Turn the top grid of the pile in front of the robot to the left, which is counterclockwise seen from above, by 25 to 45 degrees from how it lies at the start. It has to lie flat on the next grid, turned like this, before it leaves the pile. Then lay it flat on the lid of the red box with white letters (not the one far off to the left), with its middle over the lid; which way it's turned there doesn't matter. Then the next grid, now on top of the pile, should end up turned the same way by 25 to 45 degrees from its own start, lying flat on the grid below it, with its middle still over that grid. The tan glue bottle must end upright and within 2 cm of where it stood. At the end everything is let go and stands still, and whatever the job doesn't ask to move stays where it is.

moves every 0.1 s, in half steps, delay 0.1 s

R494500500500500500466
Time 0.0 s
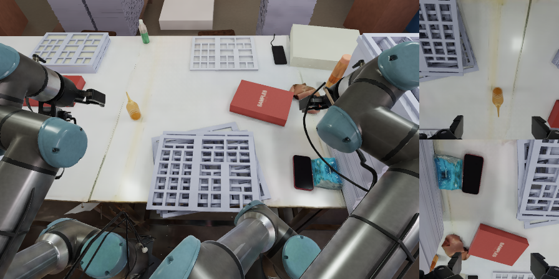C556 R576629362501588548400502499087 L405625366500587550400500500087

R490500499498500500466
R460512497494500500466
R431524495490500501490
R391550492484502501481
R359576490478502502495
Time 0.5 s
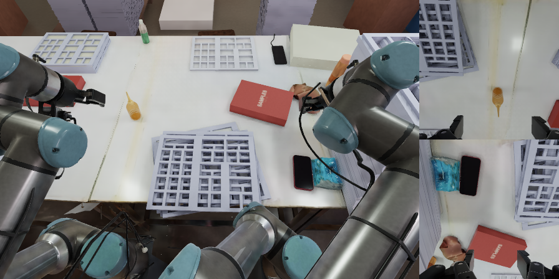C556 R572630362501589547400501499056 L405625366500587550400500500087

R335600488474502500500
R321616487472502500500
R310628485472502500500
R307632486472502500500
R304636484472502500500
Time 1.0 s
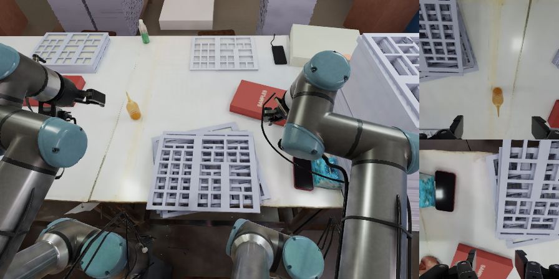C556 R548645360500594534400500500054 L405625366500587550400500500087

R304636484472502500500
R302638482472502500500
R302638482472502500500
R302638482470502500500
R302640482470502500500
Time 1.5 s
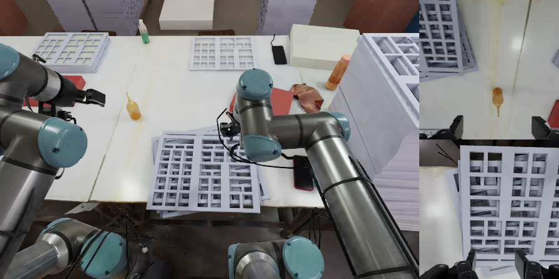C556 R518665358500598520400500501054 L405625366500587550400500500087

R306638482470502500500
R308636484472502500500
R333636486476502500500
R357636486480502499500
R399624491486500499500
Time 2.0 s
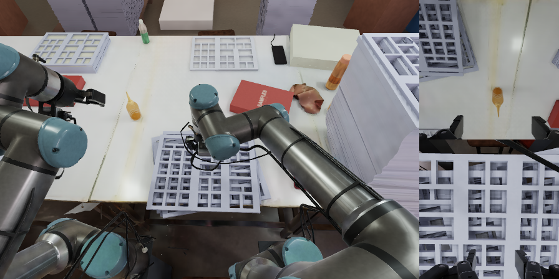C556 R490686356500600505400500502054 L405625366500587550400500500087

R433612493490500501500
R462584497
R480562495
R490538497
R496522498
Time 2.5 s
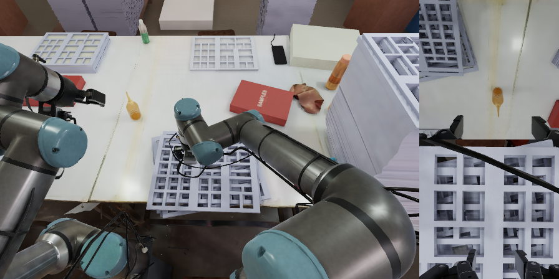C556 R480701355500600500400500502054 L405625366500587550400500500087

R498512498
R498506500
hold
hold
hold
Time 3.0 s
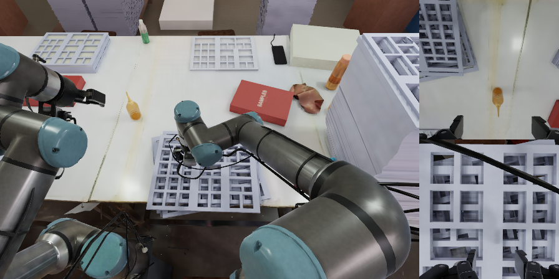C556 R480703355500600499400500502054 L405625366500587550400500500087

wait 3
R500502500
R502504498
R502516496
R504530494
R502548494
R502562496502502498500
R502564496
R502564498
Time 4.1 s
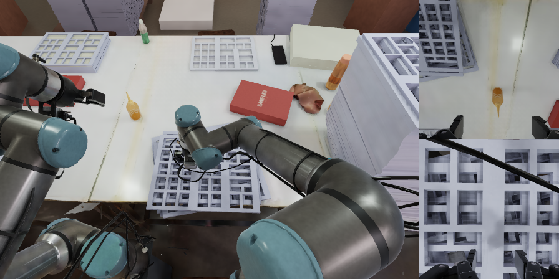C556 R480708354500600500400500502054 L405625366500587550400500500087

R502550498
R502536500
R502522500500500500460
R502514500500500500460
R502508500500500500460
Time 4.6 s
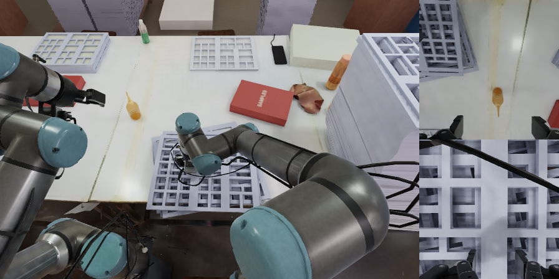C556 R480715354500600500400500503054 L405625366500587550400500500087

R502504500
R502498500500500500461
R502492498498500500472
R502488498498496500472
R502482498500494500472
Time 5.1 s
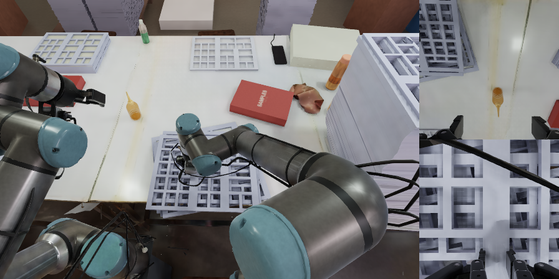C556 R480715354500600500400500503029 L405625366500587550400500500087

R500484496500482500490
R501486492500472500490
R503492486500454500490
R505494482500440500490
R506496475500430500490
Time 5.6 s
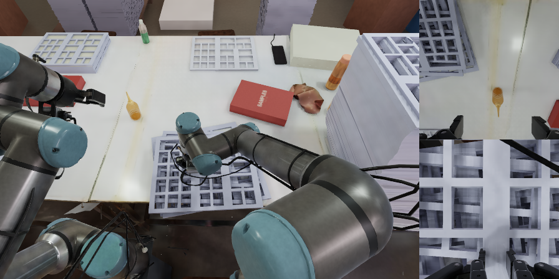C556 R480714353500600500400500492029 L405625366500587550400500500087

R508498475500426500490
R510498477500430500490
R511498479500434500490
R509502485500450500490
R507508489500464500490
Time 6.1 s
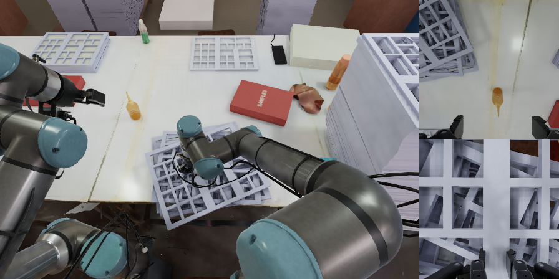C556 R481714350500600499410500457029 L405625366500587550400500500087

R504512494500478500490
R502514496500488500490
R502510498500494500520
R502508498500498500520
R502504498500498500520
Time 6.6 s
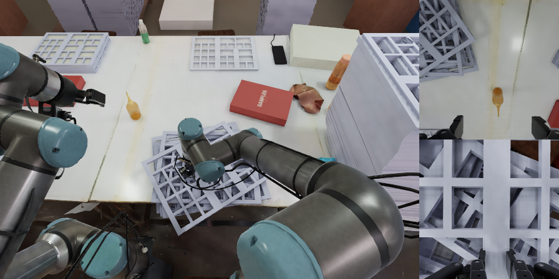C556 R482715349500600500416500446029 L405625366500587550400500500087

R500502500500500500520
R500502500500500500515
hold
hold
R500500500500500500460
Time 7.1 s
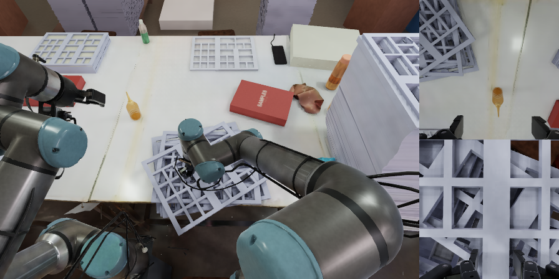C556 R482715349500600500416500446048 L405625366500587550400500500087

R500500500500500500460
R500500500500500500460
hold
R502494500500500500466
R502490500500500500472
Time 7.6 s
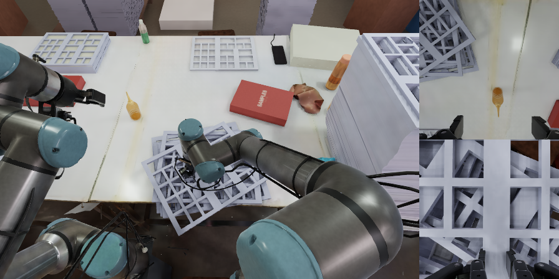C556 R482716349500600500416500446029 L405625366500587550400500500087

R502474500500500500472
R500458500500500500472
R507452518502502500490
R514450533502504500490
R535462572502510500490
